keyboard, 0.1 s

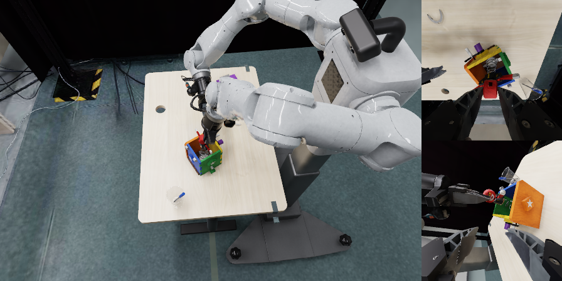R 6 889 632, 24 35 -91, -42 88 23, 60. L -28 875 523, -26 97 -1, 6 1 -100, 26. Camera 1071, 0 86 50, 100 0 0

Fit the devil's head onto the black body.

L> e3 x26
